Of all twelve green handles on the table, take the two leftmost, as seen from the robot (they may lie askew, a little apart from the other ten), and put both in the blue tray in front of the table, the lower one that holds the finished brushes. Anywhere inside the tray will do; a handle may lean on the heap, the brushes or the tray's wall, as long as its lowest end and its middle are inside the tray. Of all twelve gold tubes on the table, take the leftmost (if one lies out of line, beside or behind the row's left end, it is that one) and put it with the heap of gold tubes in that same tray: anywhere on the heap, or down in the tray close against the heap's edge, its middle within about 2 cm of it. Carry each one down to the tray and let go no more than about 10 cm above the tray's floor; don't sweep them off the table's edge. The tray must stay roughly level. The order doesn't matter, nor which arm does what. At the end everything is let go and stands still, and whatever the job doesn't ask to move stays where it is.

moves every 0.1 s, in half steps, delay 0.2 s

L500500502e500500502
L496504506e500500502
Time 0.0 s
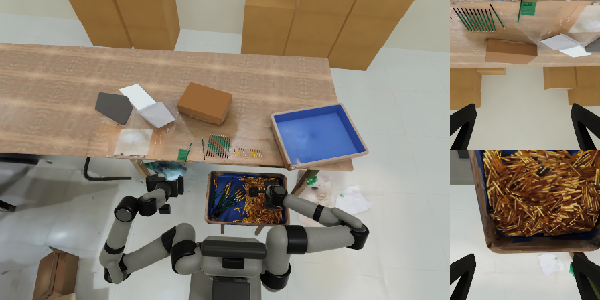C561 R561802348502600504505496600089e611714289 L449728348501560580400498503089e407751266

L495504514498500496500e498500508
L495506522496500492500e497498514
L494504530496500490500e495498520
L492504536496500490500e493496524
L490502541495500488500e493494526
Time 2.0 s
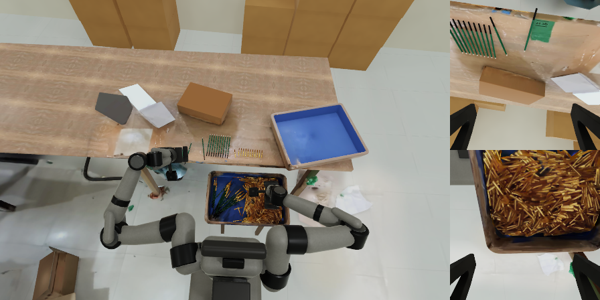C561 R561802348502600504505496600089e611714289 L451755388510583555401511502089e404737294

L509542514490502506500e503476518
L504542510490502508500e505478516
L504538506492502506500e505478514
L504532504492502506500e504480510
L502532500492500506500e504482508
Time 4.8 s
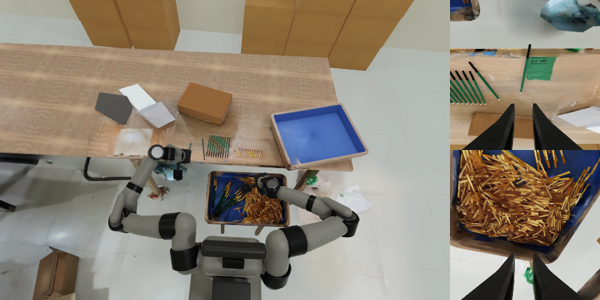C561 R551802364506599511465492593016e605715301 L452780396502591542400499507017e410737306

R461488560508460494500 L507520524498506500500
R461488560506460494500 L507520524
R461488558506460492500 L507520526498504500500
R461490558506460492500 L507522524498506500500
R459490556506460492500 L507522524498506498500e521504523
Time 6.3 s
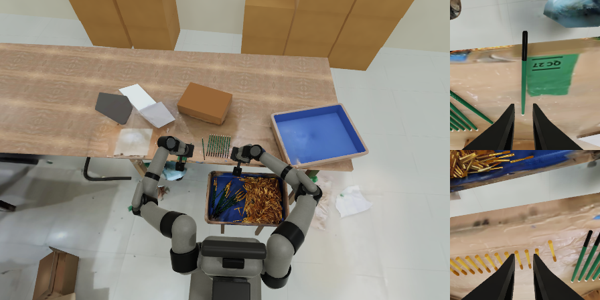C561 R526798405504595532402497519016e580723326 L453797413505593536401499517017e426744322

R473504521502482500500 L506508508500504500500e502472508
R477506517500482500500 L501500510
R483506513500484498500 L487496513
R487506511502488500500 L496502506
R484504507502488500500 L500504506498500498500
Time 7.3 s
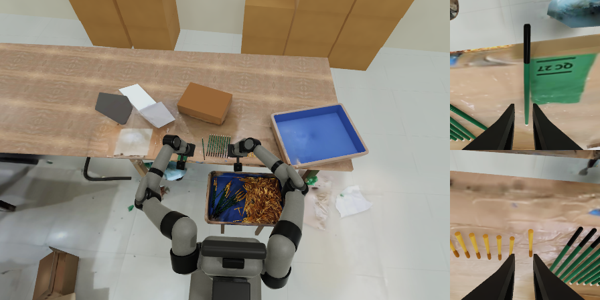C561 R521800413500593536400501497016e571725331 L455801416507594534402500519017e429739325

hold
hold
hold
R496508498 L496506504
R494518498 L496510508
R494524498 L498514506
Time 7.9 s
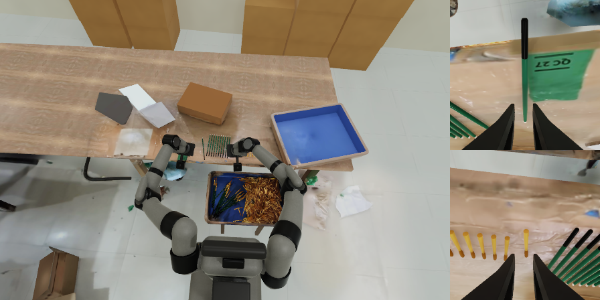C561 R520801413500593536400501496016e570725331 L454801416506594535402500519017e429739325

R496524498 L508514502
R498518500 L506512500
R500512502 L502510500
R498508502 L504512498e502492502
R498508502 L504512496e502492502
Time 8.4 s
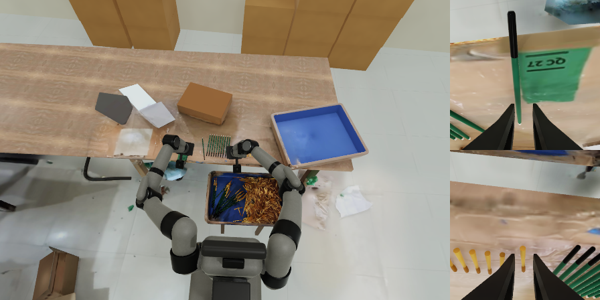C561 R520805412499594535400501495016e569727332 L453803418506593536402499519017e430739326

R498506504502500502495 L502506496498502500495
R498504502500500502495 L500502498498502500495
R500506502500502502493 L500502498500502500492
R500506498500502502494 L500502498500500502494
R498494498500500502495 L504492496500500500495
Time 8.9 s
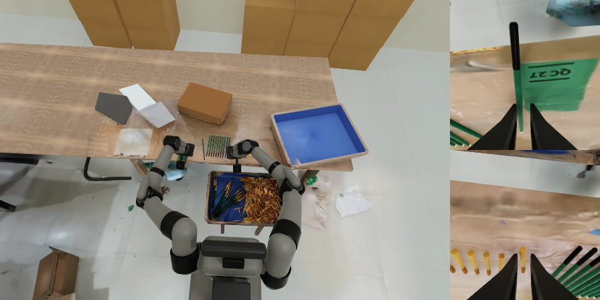C561 R520805413499593536400501495005e570727332 L454805417507593535402500520007e430738326

R498482498 L504478498500500500495
R505464486 L507464490
R519450477 L513452481
R523464489502502496505 L509462490502500502505
R520484503502504496500 L494484498
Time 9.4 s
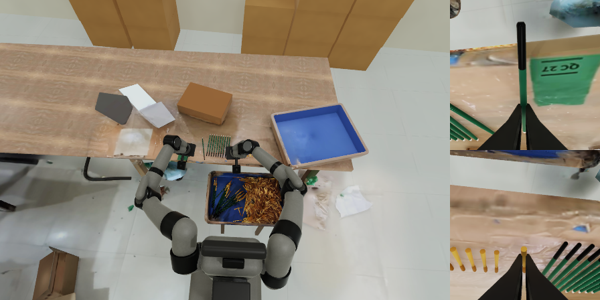C561 R518800409496594534400498494002e572726331 L458800414508594534402501520004e429737325

R512498503 L488498501
R506500502 L490500501
R506500502 L492500500
R508500502 L494500500
R504500502 L494500500
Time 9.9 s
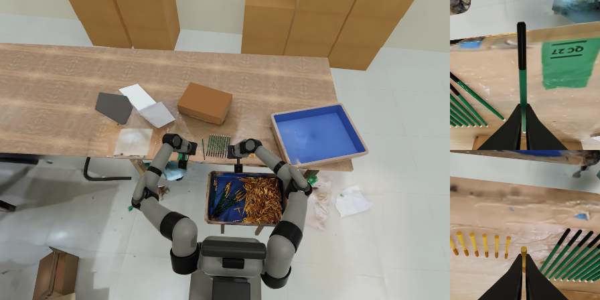C561 R521798409497594535400499495002e574723330 L458797415508593536402501520004e427735324

L496500500
hold
hold
hold
R511500475500510500500 L511496477
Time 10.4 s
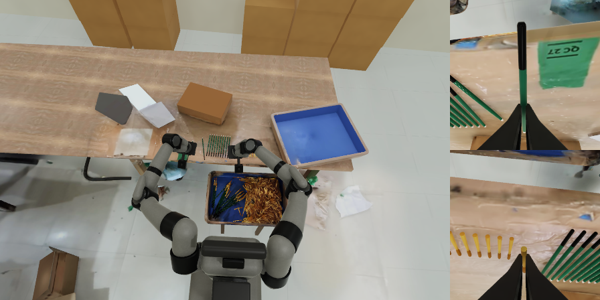C561 R521798409498594535400499497002e577722328 L457796414507593536402500520004e425735323

R522498451500520500500 L524490457498498500500
R533498436500524500500 L535490442
R541494440500528498500 L533494440496498502500
R535494446500526498500 L527496447
R531496444500524500500 L529496446498496500500
R531496440500526500500 L533494444
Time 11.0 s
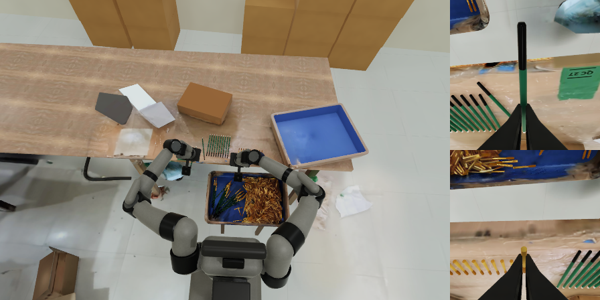C561 R527799394506594534402499519002e587720321 L465795400506594533402500518004e419731317

R531498442500524500500 L531498446
R531500444500524500500 L531502448498498500500
R533502440500526500500 L535506444496496500500
R529504442500524500500 L537508446
R529506444500524500500 L536512450498496500500
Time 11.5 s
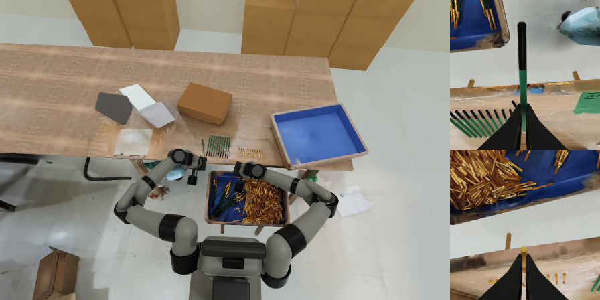C561 R533800380512594532408499538002e595717314 L473795388505595532401500516004e415728312

R531508442502526502500 L538520450
R529510444500524500500 L539522448496498498500
R531516448500524500500 L538532454
R531518448502526500500 L538538458496496500500
R527524445498522500500 L540540458
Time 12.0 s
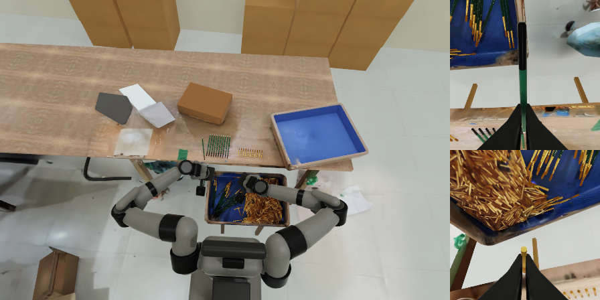C561 R541802366519594528419499558002e600716307 L482799377504595532401500513004e414729310

R527530449498522502500 L540546464496498498500
R530532452502526502500 L543552470
R528536453500524502500 L539552472
R520540459500522502500 L539556474496498498500
R520544467502524502500 L535558484
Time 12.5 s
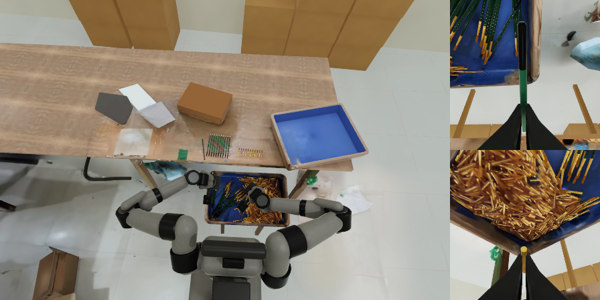C561 R549811351525595521434501576002e603718303 L489811369502595530401499511004e416737310

R518546467500522504500 L533558484496498498500
R517554471500522504500 L529562485494498498500
R521558479502524502500 L530564491e524560501
R519558477502522502500 L530560491498498498500e524556499
R513560481502522504500 L530562491496496498500
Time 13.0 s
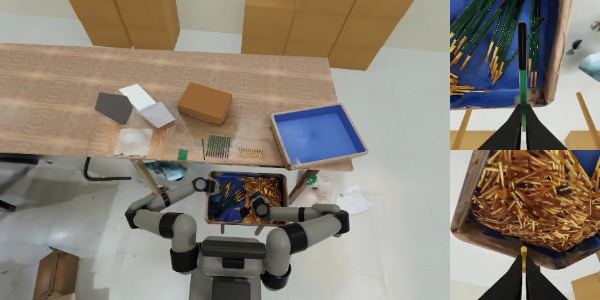C561 R556823344529595515454500589002e604726302 L496825367502596529400499509004e421748312

R515564485502524502500 L528564497
R513560489500522502500e492548504 L528558499498498498500
R508558494500526504500 L530562491496498496500
R510560501504534504500 L532562494496496494500
R508554500502532502500 L528552497496496496500
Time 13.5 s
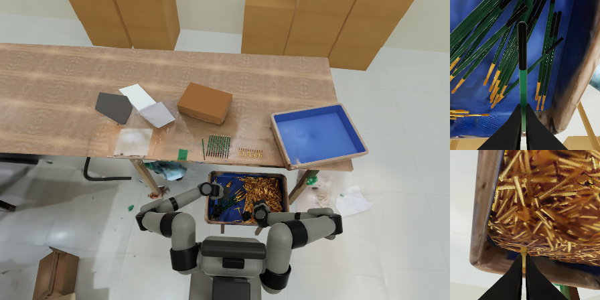C561 R562838339531595507474501597002e603739302 L499840367499596527400497506004e427760312

R503544490498528502500 L526538499
R498524502502520504500 L522520501
R499512510504510502500 L518510499
R498506504502504500516 L514504497498500496514
R496502506504502502516 L512500499498500496514
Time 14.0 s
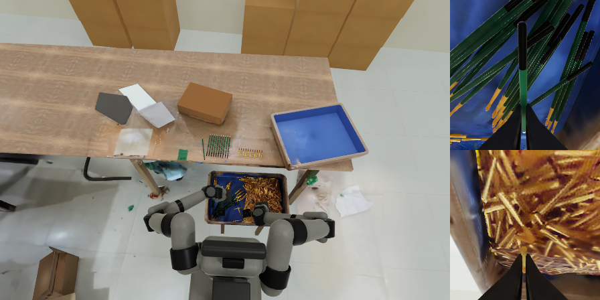C561 R564847337531595500496501600005e601749301 L502849367499597525400498504005e432765312

R496496508504500502511 L510498499500500496510
R498494508 L508494500
R498472508502500500524 L508474500
R498452508502500500523 L508452500
R510422505502500500540 L500424502
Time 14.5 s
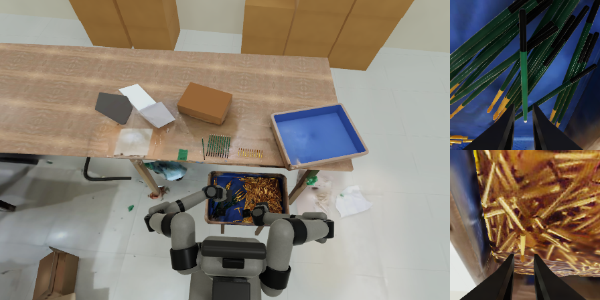C561 R563845338531595500497501600034e602745301 L504847366501597524400500505017e431763313

R522404497502500500533 L488406507
R532416494504500500538 L484418509
R532436496504500498522 L483438511
R520470497502500498510 L488470505
R504490498 L494490502
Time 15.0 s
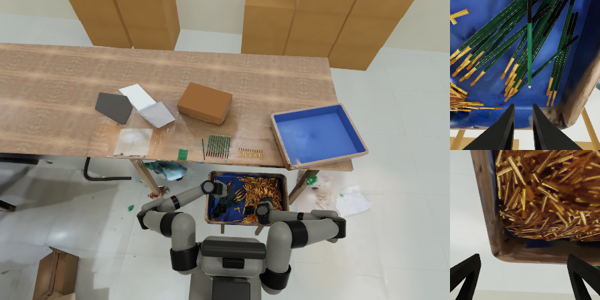C561 R568827336531595501498499600089e606734299 L503830367502597525400500505017e427757313

R496496504
R496498504
R496498504
R494498504
R494498504
R498498504
R498498504
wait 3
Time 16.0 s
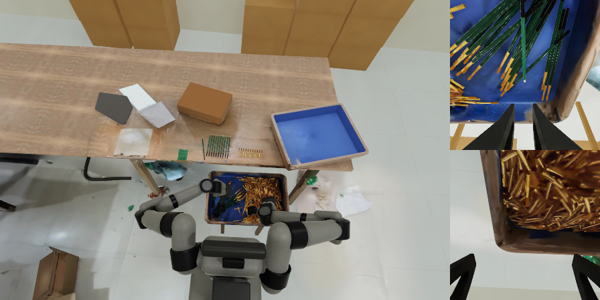C561 R568826336531595501497500600089e607732297 L502828366501597524400500504017e424753313

L494470492
L487442483502496500500
L477412485504496500500
L465400486504494502500
L456392504506494504500
L455392518508494502500
L452410550506494502500
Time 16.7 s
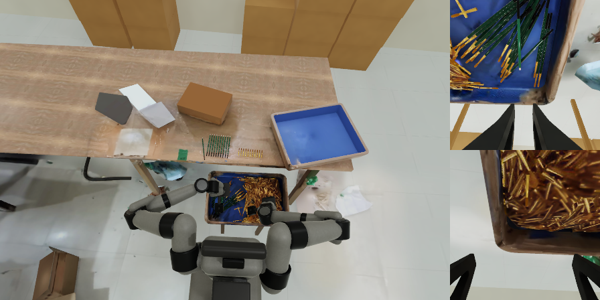C561 R568826336531595501497500600089e607732297 L497808362501597525400501501017e418743311

L450428573506494502500e494432506
L458458582506494502500e507458516
L474476575
L482490571502498498500
L496496542
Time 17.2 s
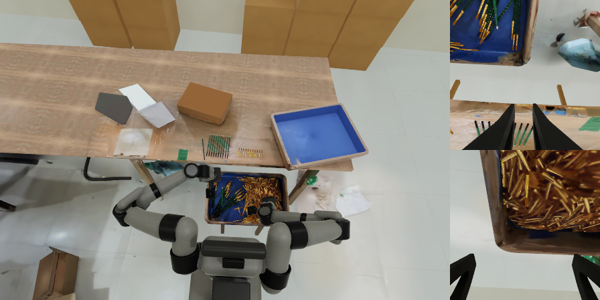C561 R568826336531595501497500600089e607732297 L484793379496595530400498495017e416730312

L500498546504500496500
L497502560
L486504579504496498500
L496502548
L504504546
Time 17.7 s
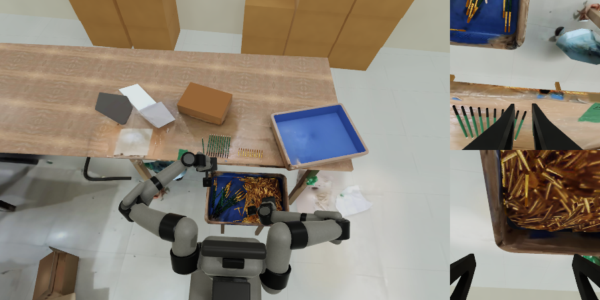C561 R568826336531595501497500600089e607732297 L480794393496595531400498491017e420732317

L499510560504502498500
L488510579506496500500
L502506546
L506506544
L501510556502502496500
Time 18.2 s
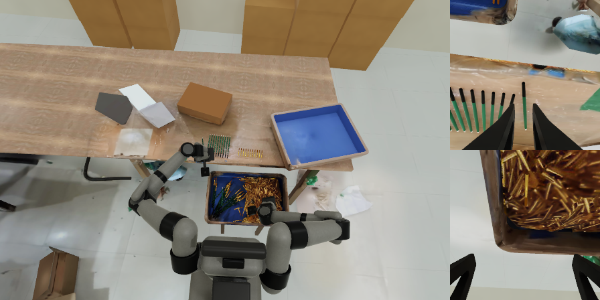C561 R568826336531595501497500600089e607732297 L478797406495594532401498490017e427736324

L493512562504496498500
L502510546
L513504523
L507502522
L503504526502500498500
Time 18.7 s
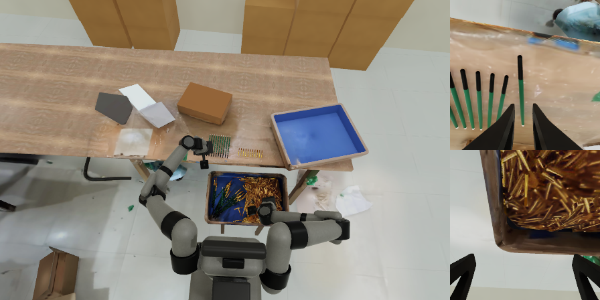C561 R568826336531595501497500600089e607732297 L476799416494594534401498488017e434738329

L501504526
L507502520
L507502518
L505500516502500498500
L507502514
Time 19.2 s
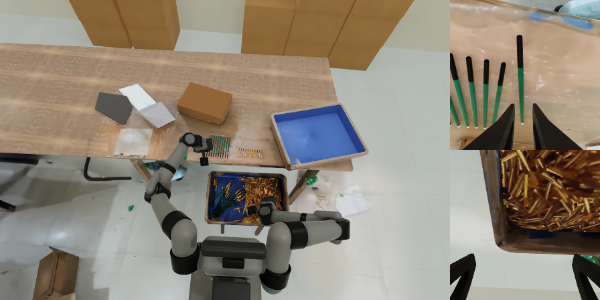C561 R568826336531595501497500600089e607732297 L475800421494594534401498487017e438739331

L507502514
L505500514
L506500510
L506498506
L506498502
